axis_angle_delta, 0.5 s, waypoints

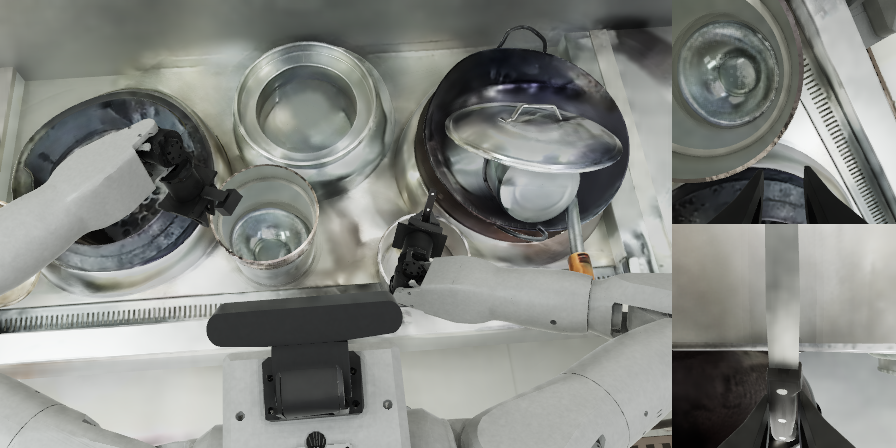R 507 -242 158, 82 -33 -46, 37 93 -1, 17. L 480 197 300, -20 -18 -96, -87 49 9, 24. Camera 12 -23 1336, 39 -2 -92, -8 -100 -1

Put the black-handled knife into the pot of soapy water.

right position: -1.7 -1.6 -3.1; rotation: -0.41 -0.66 -0.62 3.6; gripper: 0.3
left position: 0.0 0.0 0.0; gripper: 2.6
